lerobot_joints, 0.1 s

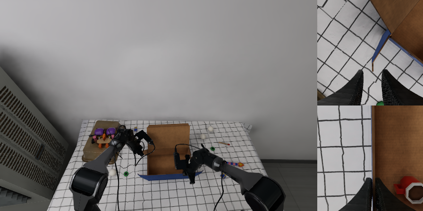R joints 35 93 -53 13 48 -68, 222 -94 87, -2 21 -98, 100 7 -1, 3. L joints -15 98 -69 -11 54 39, 341 173 122, 14 -15 -98, -74 -67 -1, 21. Camera -67 48 936, 69 1 -73, 1 -100 0
{"right_j1.pos": 35.1, "right_j2.pos": 92.7, "right_j3.pos": -53.2, "right_j4.pos": 13.1, "right_j5.pos": 48.4, "right_j6.pos": -67.8, "right_grip.pos": 3, "left_j1.pos": -14.7, "left_j2.pos": 98.1, "left_j3.pos": -68.8, "left_j4.pos": -11.4, "left_j5.pos": 54.1, "left_j6.pos": 38.8, "left_grip.pos": 21}

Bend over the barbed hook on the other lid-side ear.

{"right_j1.pos": 35.1, "right_j2.pos": 93.6, "right_j3.pos": -51.8, "right_j4.pos": 13.2, "right_j5.pos": 46.5, "right_j6.pos": -68.1, "right_grip.pos": 0, "left_j1.pos": -14.2, "left_j2.pos": 98.9, "left_j3.pos": -68.7, "left_j4.pos": -11.8, "left_j5.pos": 54.5, "left_j6.pos": 38.6, "left_grip.pos": 22}
